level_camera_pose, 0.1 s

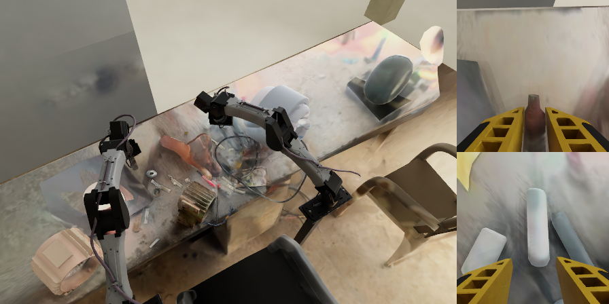R -12 974 854, 11 83 55, 99 -7 -9, 44. L -399 975 675, -17 83 53, 88 -11 46, 20. Camera 1037, 1 82 57, 100 -2 0
R497743463511583555599493491044 L400744419483583553588489546020

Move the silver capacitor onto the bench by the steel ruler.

R498747464511584553599492491050 L400746419483584552588490546008
